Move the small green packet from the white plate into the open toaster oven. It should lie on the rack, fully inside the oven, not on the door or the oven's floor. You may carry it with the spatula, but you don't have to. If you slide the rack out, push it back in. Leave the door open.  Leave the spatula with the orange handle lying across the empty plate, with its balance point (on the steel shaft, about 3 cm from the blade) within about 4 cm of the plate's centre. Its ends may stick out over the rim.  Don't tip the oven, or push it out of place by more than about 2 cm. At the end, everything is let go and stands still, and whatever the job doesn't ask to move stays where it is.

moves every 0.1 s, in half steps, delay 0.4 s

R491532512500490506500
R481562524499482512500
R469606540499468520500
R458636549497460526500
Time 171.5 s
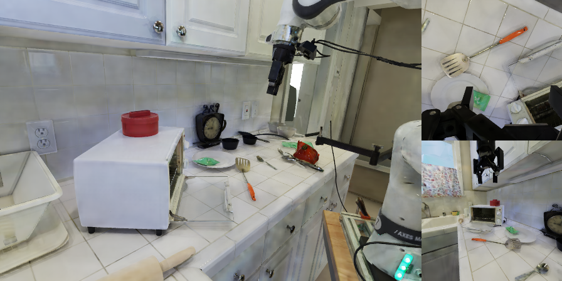C517 R554522452484599495459489409087e652459373

R453652554497456528500
R450658557498454531500
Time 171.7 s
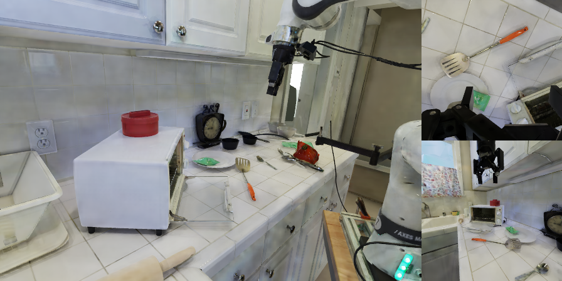C517 R554524453483598495462489408087e652459373

R441652561498450531500
R433648568500448533500
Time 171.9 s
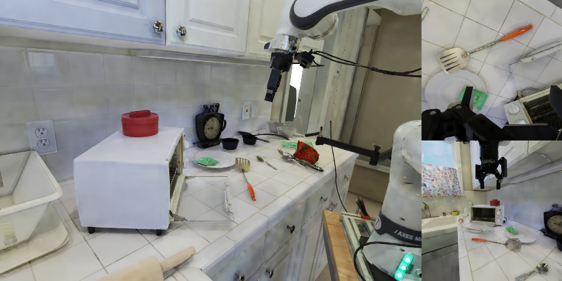C517 R551533457478597493471487405087e650459376

R414632579502446533500
R396618593506442534500
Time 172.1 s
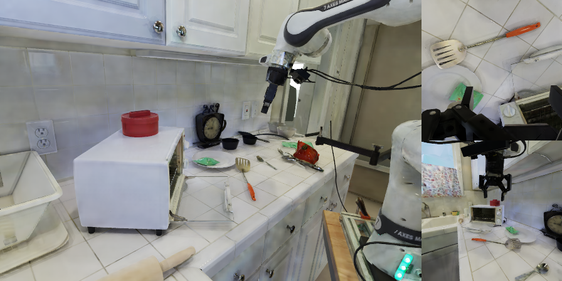C517 R548545460472595489484484403087e646458381

R371592607509440535500
R354576609510434534500
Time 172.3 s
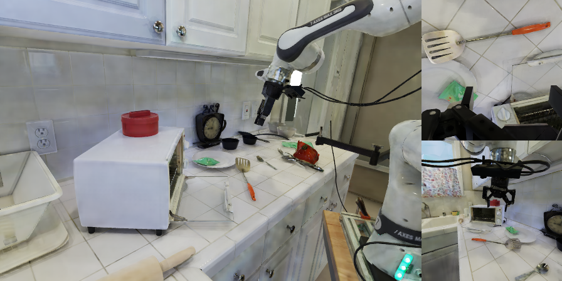C517 R545557463465592482498480402087e639458386

R340562610508432533500
R336554607506432533500
